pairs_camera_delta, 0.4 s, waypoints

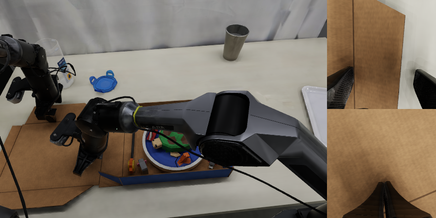R -200 126 585, -30 51 81, 31 -75 59, 0. L -360 1 677, -13 60 79, -7 -80 59, 71. Camera 548, -2 -63 -78

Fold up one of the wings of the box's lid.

R: position x=+2 y=+6 z=+3 rotation rx=-0.4 ry=+0.6 rz=-0.7 | L: position x=+2 y=+16 z=-2 rotation rx=-0.3 ry=+0.1 rz=+0.5 grip=+1
